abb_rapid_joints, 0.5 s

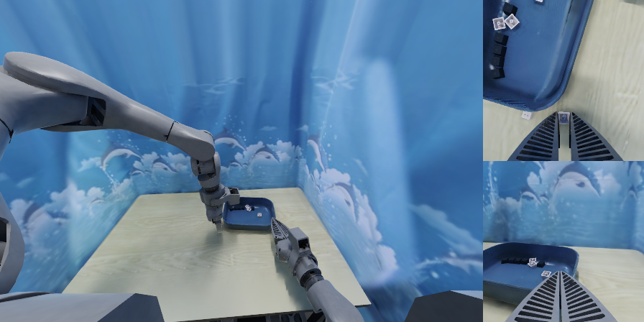R joints -123 -3 -9 -130 -6 -3 4, 270 -110 62, 94 22 -26, 23 -97 0, 0. L joints -42 34 130 -117 -92 57 -2, 255 126 41, 2 -2 -100, -97 -24 -1, 16. Base. Camera -120 24 602, 86 1 -51, 0 -100 -1
T_ROB_R: MoveAbsJ [-122.8,-3.4,-8.5,-130.5,-5.9,-2.8,4.4], vmax, fine, tool0;
T_ROB_R: g_MoveTo 0.0;
T_ROB_L: MoveAbsJ [-42.1,34.2,130.0,-116.7,-92.4,56.7,-1.9], vmax, fine, tool0;
T_ROB_L: g_MoveTo 16.2;
Set_base [0.0,0.0,0.0];

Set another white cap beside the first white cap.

T_ROB_L: MoveAbsJ [-41.7,34.1,130.1,-116.6,-92.2,56.3,-1.5], vmax, fine, tool0;
T_ROB_L: g_MoveTo 13.4;
Set_base [-0.2,0.2,0.0];
